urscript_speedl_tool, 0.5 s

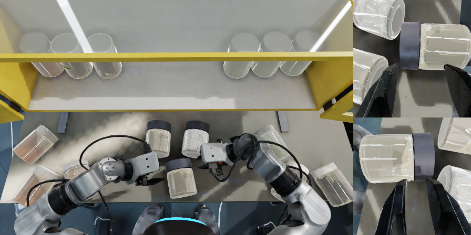R 68 688 163, -70 71 -7, -14 -3 99, 18. L -52 689 142, 71 69 16, 21 1 -98, 48. Camera 805, 0 91 41, 100 0 0

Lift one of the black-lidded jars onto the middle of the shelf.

speedl(in_tool([-0.002, -0.013, 0.016, 0.08, -0.02, -0.04]), a=5) # right
rq_move(200) # right
speedl(in_tool([-0.005, 0.014, 0.010, -0.05, -0.02, 0.02]), a=5) # left
rq_move(104) # left
